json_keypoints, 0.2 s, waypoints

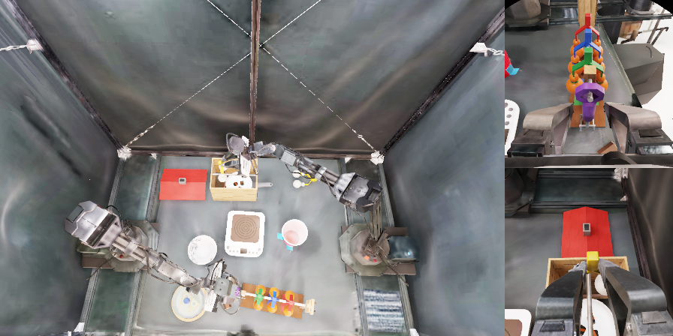R 273 106 236, 0 85 -53, 100 0 0, 9. L -174 37 128, -17 -79 -59, -98 18 4, 38. Camera -226 7 1233, 43 -1 -90, 2 -100 2
{"right": {"points": [273.0, 3.9, 299.0, 258.1, 106.0, 235.9, 287.5, 106.0, 235.9]}, "left": {"points": [-153.9, 131.4, 198.7, -202.8, 42.2, 128.7, -145.3, 31.6, 126.4]}}

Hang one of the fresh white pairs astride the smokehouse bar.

{"right": {"points": [272.5, 4.7, 259.2, 263.1, 106.0, 194.9, 283.1, 105.9, 194.9]}, "left": {"points": [-153.7, 131.7, 198.3, -204.9, 42.9, 128.0, -141.5, 31.4, 125.9]}}
